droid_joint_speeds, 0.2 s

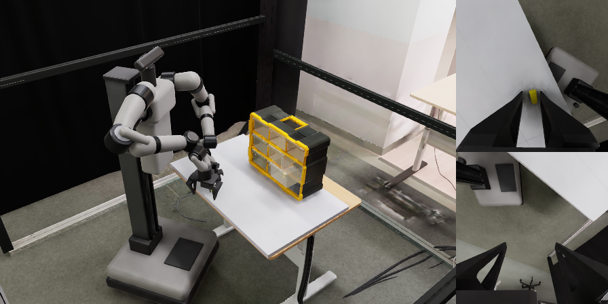R joints -55 74 -75 -140 -7 59 -59, 303 -198 204, -1 -4 -100, 100 -4 -1, 89. L joints -5 52 -60 -130 19 61 5, 240 55 16, 16 -27 -95, -87 -49 -1, 29. Camera 831 -1395 1307, -28 78 -56, 94 34 0

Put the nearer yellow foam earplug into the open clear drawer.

[0.00, 0.00, 0.00, 0.00, 0.00, 0.00, 0.00, 0.01, 0.00, -0.01, 0.00, 0.04, -0.02, -0.02, -0.02, 0.68]
